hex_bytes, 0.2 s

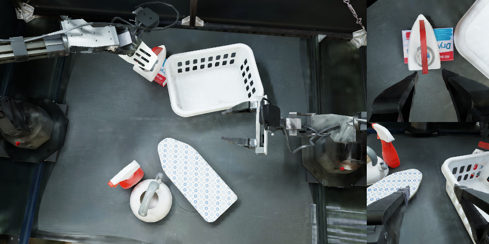R 126 793 223, -95 31 9, 8 -5 100, 61. L -109 818 435, 23 93 29, 81 -1 -59, 34. Camera 956, 1 96 28, 100 -1 0

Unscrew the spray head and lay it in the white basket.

7C576B8678777E87E000076E86578E7F17BD82E6FF
